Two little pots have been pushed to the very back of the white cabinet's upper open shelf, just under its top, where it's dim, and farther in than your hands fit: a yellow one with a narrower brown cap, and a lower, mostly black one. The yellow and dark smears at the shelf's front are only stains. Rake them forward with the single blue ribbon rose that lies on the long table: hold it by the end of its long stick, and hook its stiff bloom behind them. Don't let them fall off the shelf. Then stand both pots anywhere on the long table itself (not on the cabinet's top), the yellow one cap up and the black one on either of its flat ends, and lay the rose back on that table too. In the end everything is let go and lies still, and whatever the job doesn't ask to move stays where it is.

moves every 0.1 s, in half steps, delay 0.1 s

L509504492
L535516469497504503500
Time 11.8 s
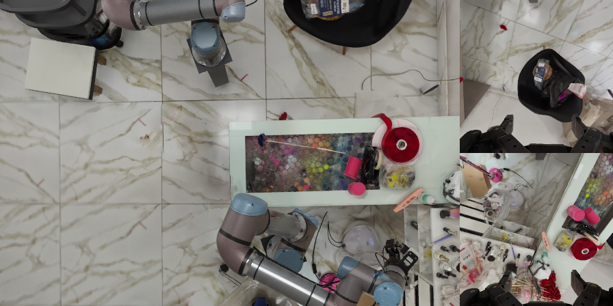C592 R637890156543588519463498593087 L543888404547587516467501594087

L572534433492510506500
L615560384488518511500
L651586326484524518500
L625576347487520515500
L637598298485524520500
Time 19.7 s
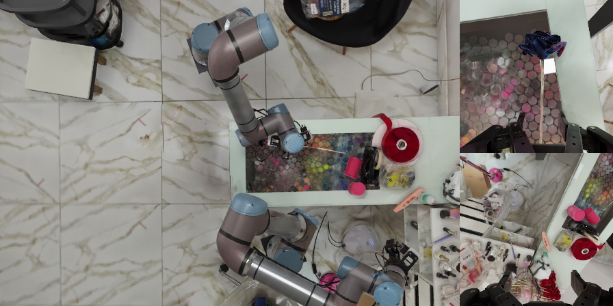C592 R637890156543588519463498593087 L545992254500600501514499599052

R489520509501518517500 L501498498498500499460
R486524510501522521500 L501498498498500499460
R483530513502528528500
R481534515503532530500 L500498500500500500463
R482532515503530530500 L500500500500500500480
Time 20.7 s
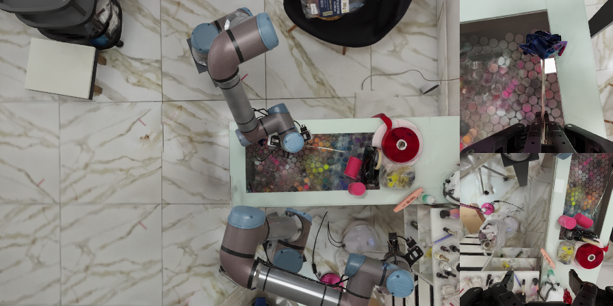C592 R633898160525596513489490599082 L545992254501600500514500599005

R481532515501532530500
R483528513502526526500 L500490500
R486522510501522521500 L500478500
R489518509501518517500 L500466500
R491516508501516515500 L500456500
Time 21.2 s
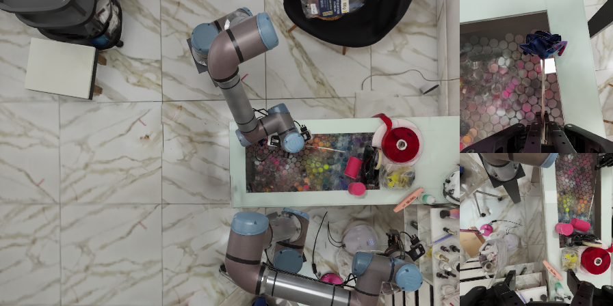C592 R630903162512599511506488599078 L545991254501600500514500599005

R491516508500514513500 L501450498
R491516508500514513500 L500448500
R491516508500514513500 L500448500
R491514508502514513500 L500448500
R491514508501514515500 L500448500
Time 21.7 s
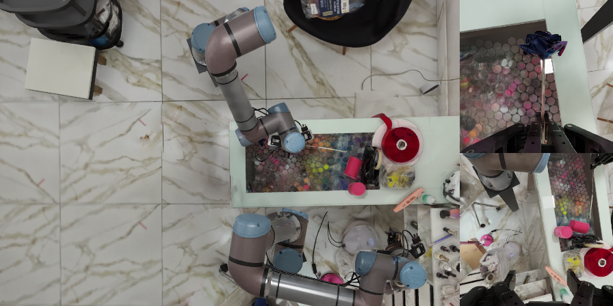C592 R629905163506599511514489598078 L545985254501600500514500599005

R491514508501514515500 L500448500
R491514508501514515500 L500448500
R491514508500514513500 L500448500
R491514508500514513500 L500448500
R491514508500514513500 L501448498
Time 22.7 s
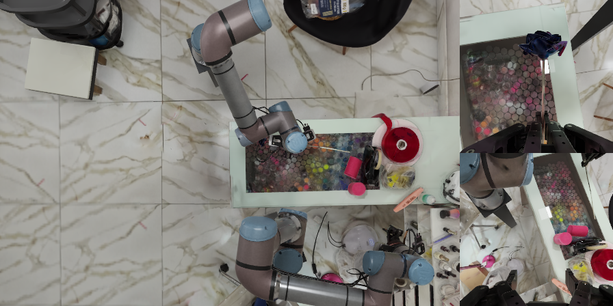C592 R626910165493599512531491595073 L545970254501600500514500599005

R488522511502522520500 L506452500500504500495
R486524512501524521500 L508452501501508498495
R485526514502526526500 L513452500501510498495
R486522512501522521500 L513458500501510498495
R485524514501524523500 L519462500501514498495
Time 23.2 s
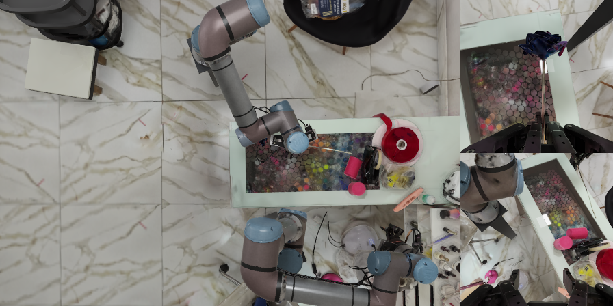C592 R624913166484598514542494590068 L546963254501600500516499599005

R485524514501524523500 L523464499503518497495
R484528516502526526500 L530464499503522497495
R487524513501522521500 L527470500503520497495
R485524514503524524500 L532474500503524497495
R485526514503524524500 L535480501503526497495
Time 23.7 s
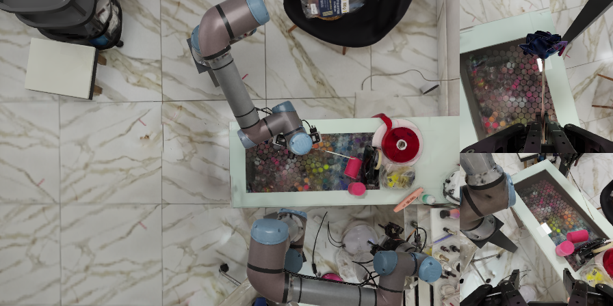C592 R622917168474595518554499584068 L549957253502600501525498597005

R483528513502528526500 L540482500504530495495
R486524512501524521500 L536486499504526495495
R486526512501524523500 L538488500504528495495
R485526514502526526500 L540492498504530495494
R483528513502528528500 L544494500506534496495
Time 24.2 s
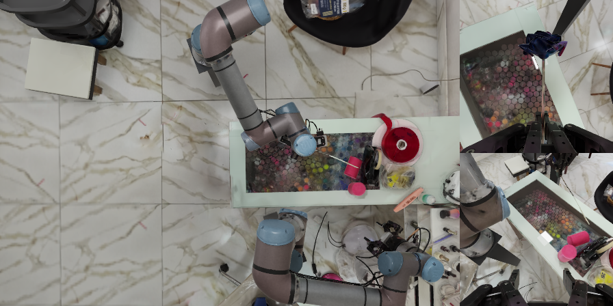C592 R620921170466591522564505577068 L554955253505600503539496592005

R486524512501522521500 L538496500504528495495
R486524512501524523495 L540498500504530495495
R485526514503524524495 L540498498504530495495
R483528513502528526495 L544498500506534496495
R486524512501522521490 L537498497503528497495
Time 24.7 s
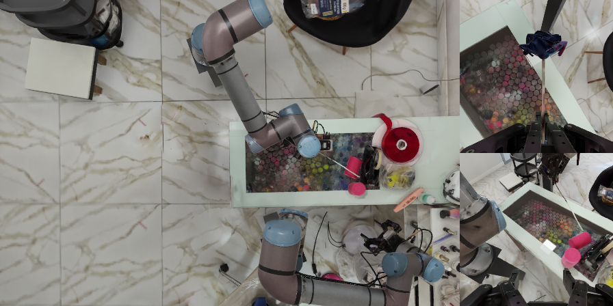C592 R617924172458586528572513568066 L560954253508600504553492585005

R486526512503524524500 L539498498504530495495
R485526514503524524500 L540498498504530495495
R485528514502528526500 L544498500506534496495
R487524513501522521500 L538498500504526495495
R486524512501524523500 L540498498504528495495
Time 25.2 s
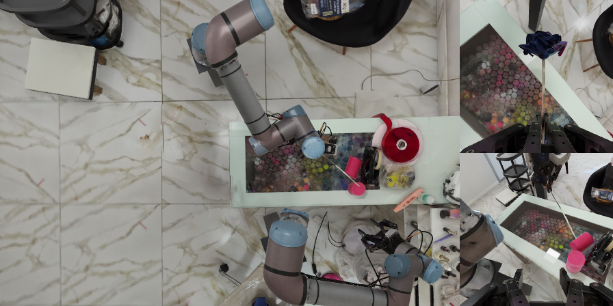C592 R615929174451580536579522558058 L567953253511599505567489574005

R485526514503524524500 L542498499504530495495
R485528514502528528500 L545498498504534495495
R487522513501522521500 L538498500503528497495
R486524512503524524500 L539498498504530495495
R485524514503526524500 L540498498504530495495
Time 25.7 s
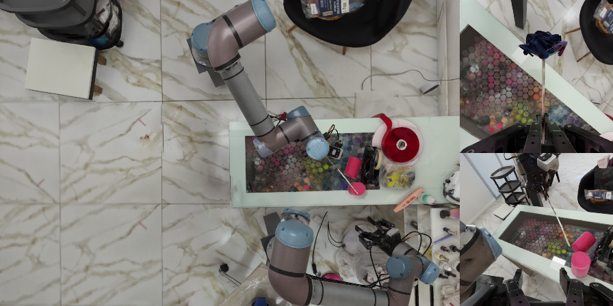C592 R613932176447574542582530549058 L572953253514599505576486564005

R485528514502528526500 L545498498504532495495
R487524513501522521500 L539500498504526495495
R487524513501524523500 L540498498504528495495
R485526514503524524500 L540498498504530495495
R485528514502528528500 L545498498504534495495
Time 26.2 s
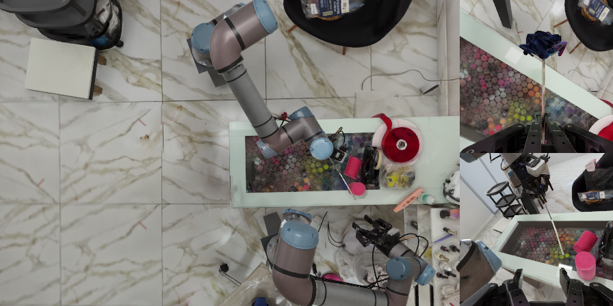C592 R611936178445567549583540539058 L578953252517598505584483551005

R487522513503522522500 L536498499503528497495
R487522513503524524494 L539498498504528495495
R487522513501522521494 L539498498504528495495
R486524512501524523494 L540498498504528495495
R487524513501522521490 L539498498504528495495
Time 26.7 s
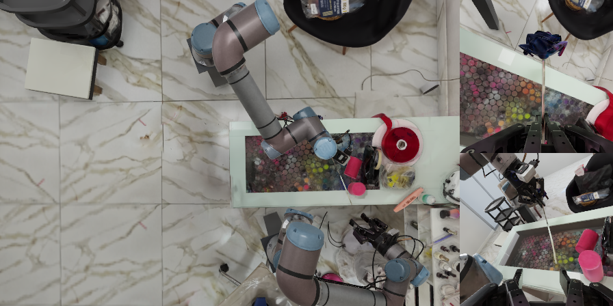C592 R609939180444560557582549529056 L584952252520598504591480537005

R488522511501522521500 L536500499503526497495
R488520511502520520500 L534500498503526497495
R491520510503520518500 L532500500503524497495
R491518510501518517500 L530500499503522497495
R491516508501516515500 L528498498503520497495
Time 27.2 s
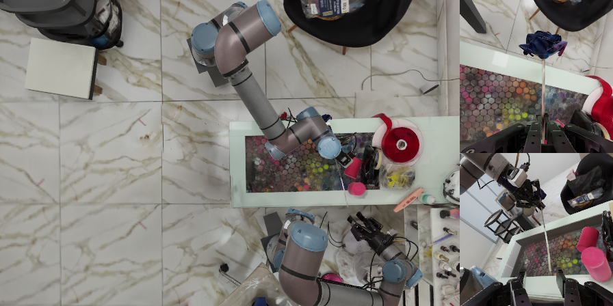C592 R607942182445554564579557521049 L589952252522598503595478524005

R493514508501514515500 L523498499503518497495
R494512506501512511500 L521498499501514496495
R494512506501510511500 L519500500501512498495
R494510504501510509500 L517500499501512498495
R496510505501510509500 L517500499501510498495
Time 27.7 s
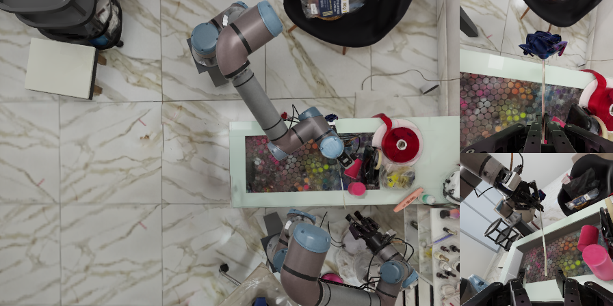C592 R606944183446550568576563515049 L592952252523597502596477515005

R496510505501508509500 L515500499501510498495
R496508505501508509500 L513500500501510498495
R497508503499508508500 L513500500501508498495
R497508503500506506500 L513500500501508498495
R497508503500506506500 L511500499501508498495
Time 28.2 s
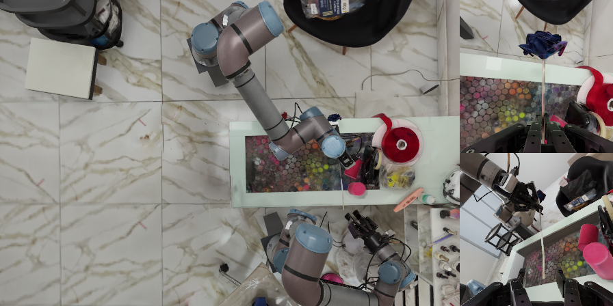C592 R605945183447547570574566512049 L594952251524597501596476510005

R497506503500506506500 L511500499501506498495
R497506503500506506500 L511500499501506498495
R497506503501506504500 L511500499501506498495
R497506503501506504500 L511500499501506498495
R497506503501506504500 L510500501501506498495
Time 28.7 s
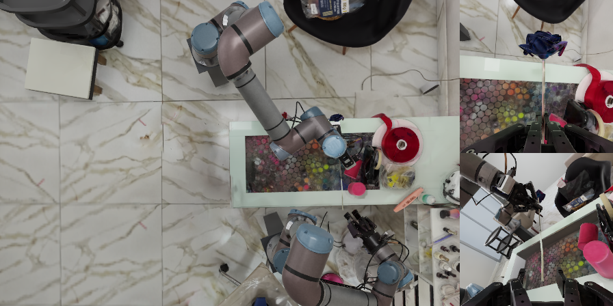C592 R605946184447545572573568510049 L595952251525597501597475507005

R497506503501506504500 L510500501503506499495
R497506503500506506500 L510500501502506501495
R497506501500506506500 L511500499500506500495
R499504502 L508500501
L504500499
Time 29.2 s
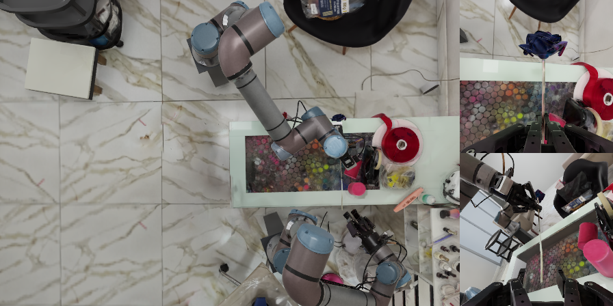C592 R604947184448544574571570508049 L597952251525597501597475504005

hold
hold
hold
hold
hold
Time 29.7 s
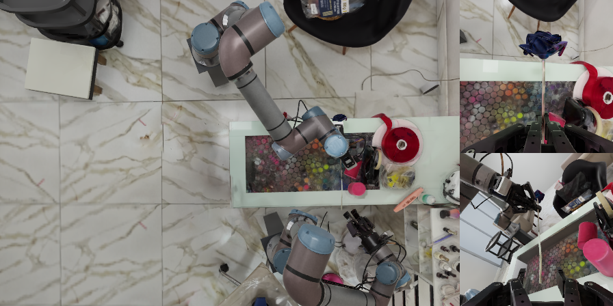C592 R604947185449543574570571507049 L597952251525597500597475503005

R494506506
R489510513
R484514518
R482516522
R482516522
R483514520
R483514520
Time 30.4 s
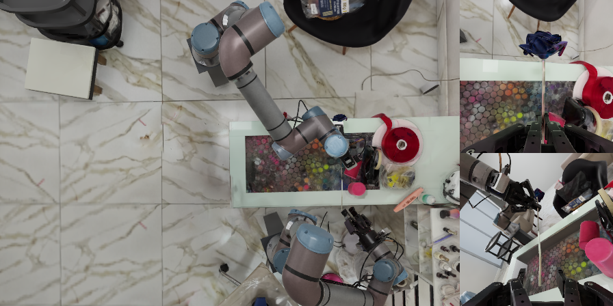C592 R602949187449543574570571507049 L597952251525597500597475503005

R486512518
R486510517
R489510515
R490508511
R490508511
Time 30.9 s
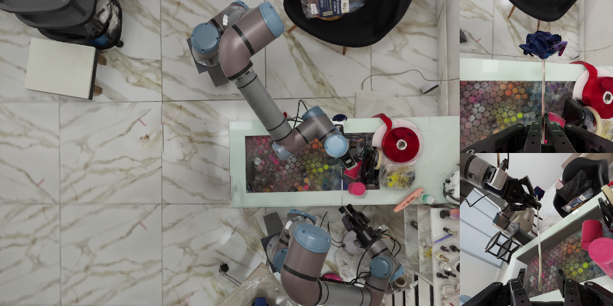C592 R600951189449543574570571507049 L597952251525597500597475503005

R491506510
R491506510
R493506510
R493506508
R493504508
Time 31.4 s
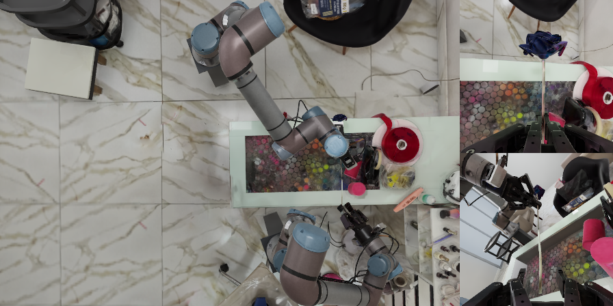C592 R599953191449543574570571507049 L597952251525597500597475503005

R494504506
R494504506
R496504507
R496504507
R496502507
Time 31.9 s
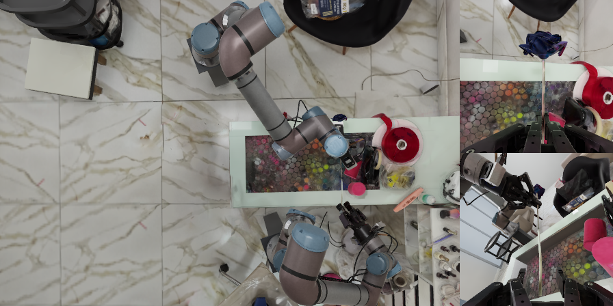C592 R598953192449543574570571507049 L597952251525597500597475503005

R494502506
R494502506
R494504506
R494504506
R496504505
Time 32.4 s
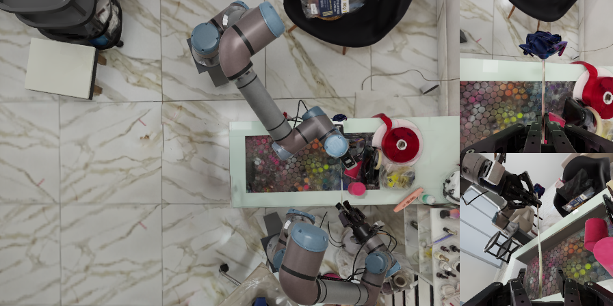C592 R598954193449543574570571507049 L597952251525597500597475503005

R497502503
hold
hold
hold
R499498502501498498460
R500500500501498498460
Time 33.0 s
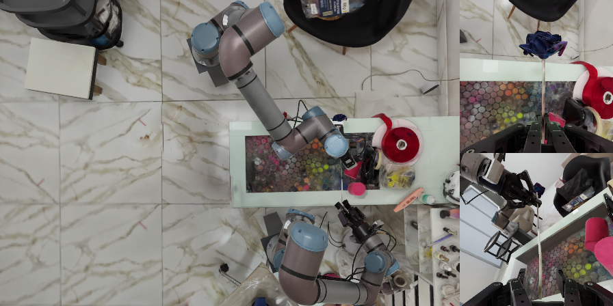C592 R597954193449543574570571507049 L597952251525597500597475503005

R500500500501498498460
hold
R500500500500500500466
R500500500500500500481
R500500500500500500492
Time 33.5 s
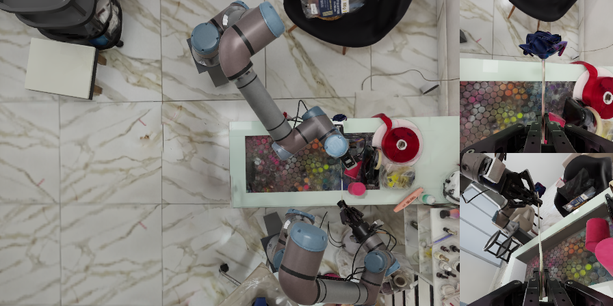C592 R597954193448543574571570508009 L597952251525597500597475503005

R500500500500500500492
R500500500500500500494
R500500500500500500494
R500500500500500500494
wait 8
L500500500500500500538
L500500500500500500538
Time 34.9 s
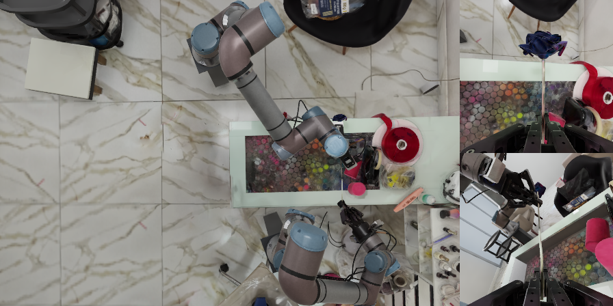C592 R597954193448543574571570508006 L597952251525597500597475503005

L500500500500500500538
L500500500500500500538
L500500500500500500524
L500500500500500500508
L500488500
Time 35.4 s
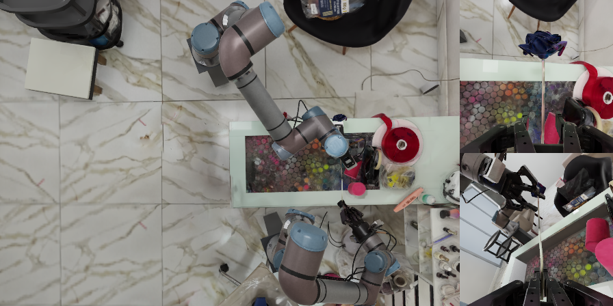C592 R597954193448543574571570508006 L597952251525597500597475503043

L499476502
L499464502
L502454501
L502460501
L502470501
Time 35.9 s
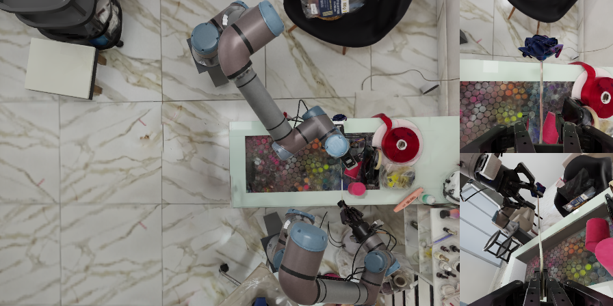C592 R597954193448543574571570508006 L597949251525597500597475503043

L502480501
L500488500
L500492500
L500494500
hold
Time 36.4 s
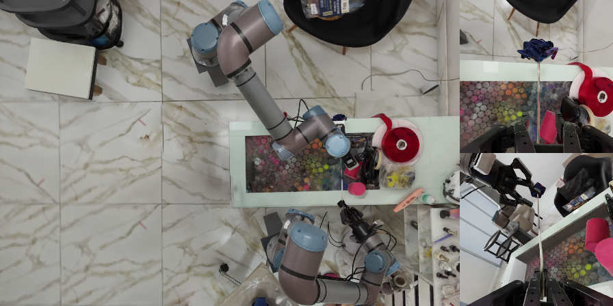C592 R597954193448543574571570508006 L597946251525597500597475503043

hold
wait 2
L500492506502502501500
L500462525503504505500
L495420555505506512500
L488372591504508520500
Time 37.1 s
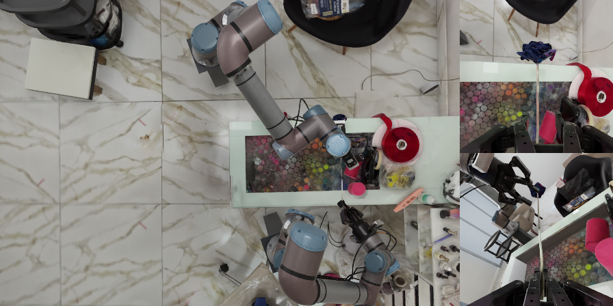C592 R597954193448543574571570508006 L597944252525597500597475502043

L475328624504510527500
L457296652502512532500
L462334624500510525500
L446330634500510527500
L438336633498510525500
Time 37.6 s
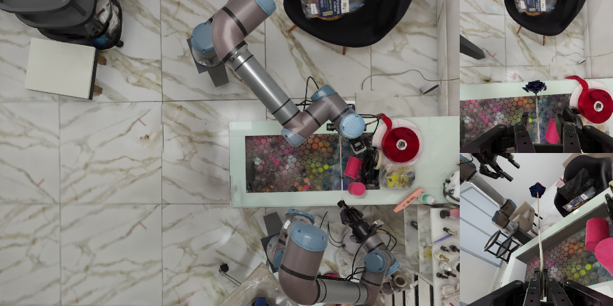C592 R597954193448543574571570508006 L594920269512599501599488497043

L433344630498510525500
L440370609498508520500
L455410576498506514500
L471446545498502508500
L484472524
